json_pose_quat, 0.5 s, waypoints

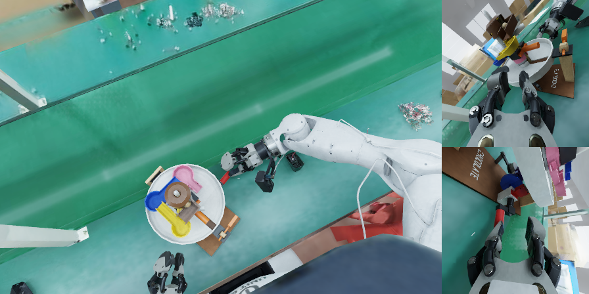R 393 -104 89, 0 94 -33, 51 29 81, 47. L 228 129 206, 84 -54 -4, -46 -66 -59, 20. Camera 216 4 910, 29 -14 -95, -44 -90 0
{"right": {"position": [0.393, -0.104, 0.089], "rotation": [0.149, -0.215, -0.788, -0.557], "gripper": 0.047}, "left": {"position": [0.228, 0.129, 0.206], "rotation": [0.020, -0.593, 0.410, -0.693], "gripper": 0.020}}

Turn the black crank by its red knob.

{"right": {"position": [0.396, -0.102, 0.056], "rotation": [0.154, -0.216, -0.790, -0.553]}, "left": {"rotation": [0.020, -0.592, 0.410, -0.694]}}
